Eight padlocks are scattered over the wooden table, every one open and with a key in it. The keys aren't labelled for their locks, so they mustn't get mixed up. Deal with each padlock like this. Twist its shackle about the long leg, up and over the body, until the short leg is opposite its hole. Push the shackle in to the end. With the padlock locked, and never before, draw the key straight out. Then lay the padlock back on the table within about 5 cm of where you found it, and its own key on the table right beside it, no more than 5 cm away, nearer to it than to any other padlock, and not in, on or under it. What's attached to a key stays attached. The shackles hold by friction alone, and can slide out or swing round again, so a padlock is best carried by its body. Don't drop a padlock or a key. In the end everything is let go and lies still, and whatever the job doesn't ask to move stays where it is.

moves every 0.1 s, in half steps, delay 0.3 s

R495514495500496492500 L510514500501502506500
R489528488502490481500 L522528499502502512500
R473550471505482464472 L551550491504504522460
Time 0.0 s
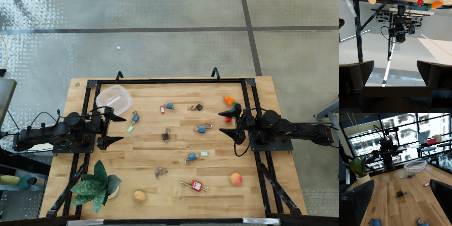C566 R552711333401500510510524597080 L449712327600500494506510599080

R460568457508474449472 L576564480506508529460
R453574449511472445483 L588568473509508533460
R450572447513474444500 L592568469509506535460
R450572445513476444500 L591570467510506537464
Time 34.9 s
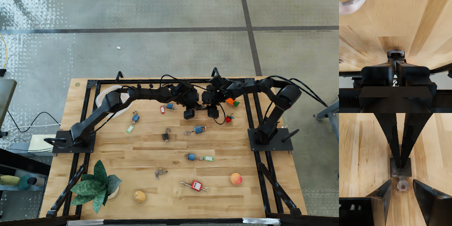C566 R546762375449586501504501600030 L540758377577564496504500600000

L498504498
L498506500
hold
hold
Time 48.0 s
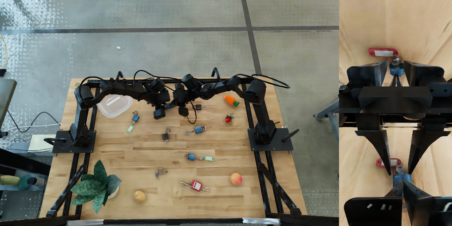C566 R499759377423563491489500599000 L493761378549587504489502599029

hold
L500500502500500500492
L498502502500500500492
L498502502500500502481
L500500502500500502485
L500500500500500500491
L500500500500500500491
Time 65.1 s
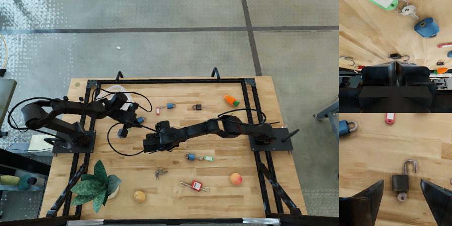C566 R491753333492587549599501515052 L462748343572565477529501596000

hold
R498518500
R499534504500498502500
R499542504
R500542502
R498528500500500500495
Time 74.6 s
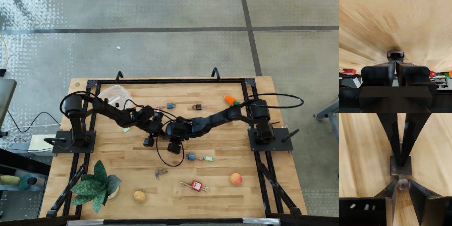C566 R499763331452587513528502596016 L493758334573564477530501595000

R512500498 L498504500
R519500494
R525502493 L498504498
R523500495 L498504500
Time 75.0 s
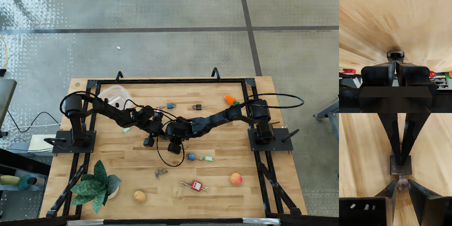C566 R500763331451587513528502596016 L493758334573564477530501595000

R520502496 L496504501
R512502498 L496504501
R504500499 L496506499
L496506499
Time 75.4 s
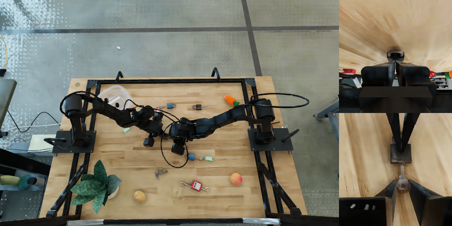C566 R504763330451587513528501596016 L493758334573564477530501595000

L498506500
L498506500
L496504499
L496504499
L496506501
L498506500
R500500500500500500514 L498498500
R500502502500500500513 L498490500
R500498500500500500510 L494484501
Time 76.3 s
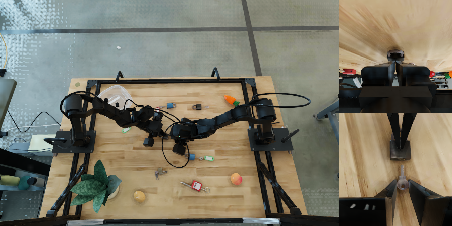C566 R505763330451587513528501596016 L493758334573564477530501595000

R500494500 L494480501
R504482497500496502500 L496470493501492506500
R503470495503490504500 L498464482502486512500
R514450481502472512473 L496460442503474524540
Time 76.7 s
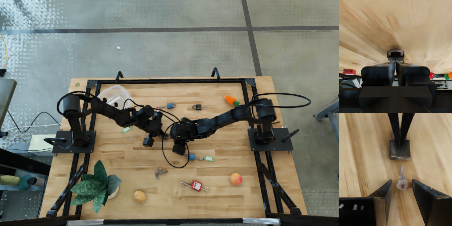C566 R505762330452587513528501596028 L492757335572566477529501596000

R524434466504456520472 L491462410503464532540
R538444447503448522484 L487476390502458538537
R546460437501448522500 L489488390500458539517
R552486428496448521500 L489500390496460538506
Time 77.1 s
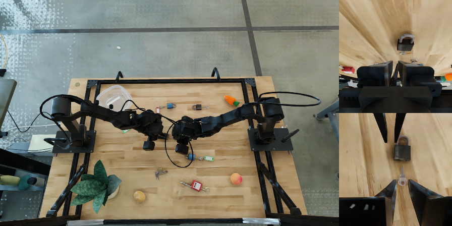C566 R508753326443582505511501599000 L491750324563577490514502599029

R552500426497450523500 L487508390494460538500
R545512433496456521500 L488512402493464534500
R541514440495458517500 L492510412492468530500
R528512459494470511500 L496510440494478522500
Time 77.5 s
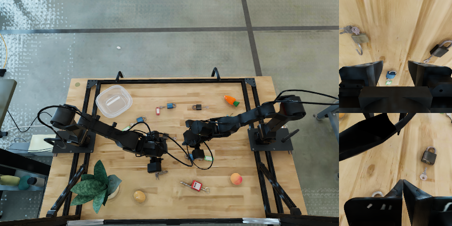C566 R516748315434573485480502598000 L489749305544590504488502599046

R519510474497482507500 L498506462495486513500
R508506488498494502500 L500502482497494505500
R504504497 L500498492
L502496498
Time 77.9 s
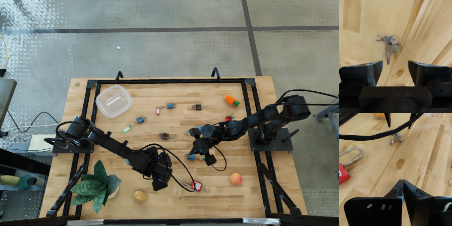C566 R523749304432565466456501590000 L487752290525597508468501595046

hold
hold
hold
hold
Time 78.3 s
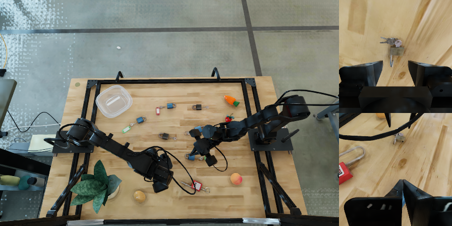C566 R524750304432564465455501589000 L487752288523597507467501594046

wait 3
L498518502500510500500
L496536503500520500500
L495546503502520500500
L496544503502514500500
L498532502500506500494
L498522500500502502494
R495500495 L498510500500500502473
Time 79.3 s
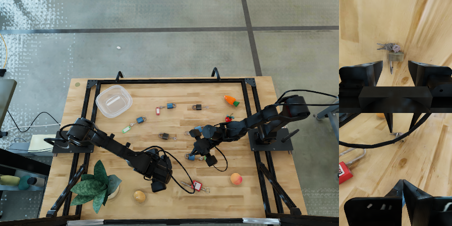C566 R524750304432564465455501589000 L486758289525597505477501597046

R487498488498500502500 L498504500500500500476
R473498479499500504500 L500502500500500500486
R463498471497500507500 L500502500500500500489
R460500465497500507500 L502498502500496498489
